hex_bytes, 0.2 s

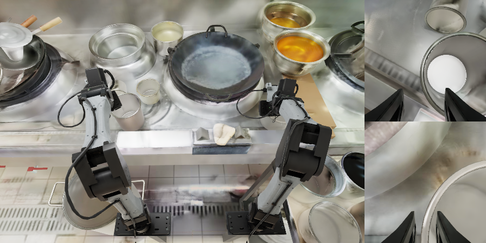R 358 761 570, -1 83 56, 100 0 1, 24. L -320 655 516, -26 83 49, 87 -1 50, 44. Camera 859, -2 83 56, 100 3 0

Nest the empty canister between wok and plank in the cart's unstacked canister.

8057FE7F87EC7F8807C218008008008008008008C1
